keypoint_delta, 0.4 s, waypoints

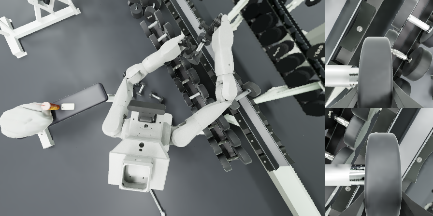R 391 776 658, 4 95 31, 49 -29 82, 34. L 285 831 520, 56 83 -2, -48 30 -82, 34. Base. Camera 1708, 4 99 10, 100 -4 0

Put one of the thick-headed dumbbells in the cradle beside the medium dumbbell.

R500500500516491528483510473 L500500500516490528483511473 B505501476
